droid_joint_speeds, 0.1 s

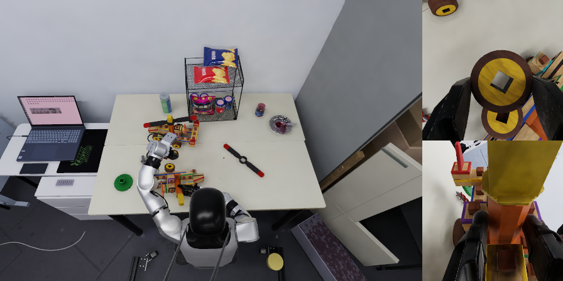R joints -29 -7 38 23 -50 -43 0, 230 138 95, 18 98 8, 37 -15 92, 28. L joints -98 54 -63 37 -45 80 -54, 378 178 176, 29 -31 -91, -50 -86 14, 51. Camera -157 8 1169, 53 -2 -85, -1 -100 2

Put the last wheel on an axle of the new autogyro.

[0.00, 0.00, 0.00, 0.00, 0.00, 0.00, 0.00, 1.00, -0.02, -0.21, -0.18, 0.00, 0.04, 0.01, -0.13, 0.87]
